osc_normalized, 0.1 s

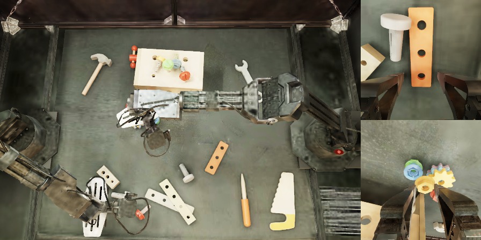R 67 90 61, 14 5 -99, -41 91 -1, 29. L -202 218 14, 1 -1 -100, -100 2 -1, 50. Camera -221 -16 932, 30 0 -95, 0 -100 0

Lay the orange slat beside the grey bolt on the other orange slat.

[0.001, 0.032, -0.013, -0.001, 0.000, 0.006, 1.00, 0.000, 0.000, 0.000, 0.000, 0.000, 0.000, -0.79]
